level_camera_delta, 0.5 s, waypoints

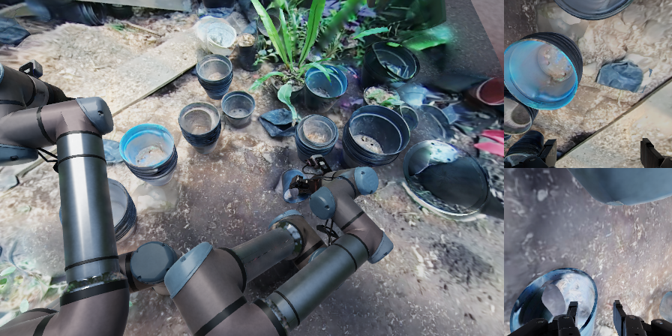R 181 944 415, -45 84 30, -84 -51 17, 41. L -469 645 515, 3 88 47, -100 2 3, 87. Camera 1088, 2 89 46, 100 -2 0

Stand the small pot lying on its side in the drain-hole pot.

R479534511499501500499
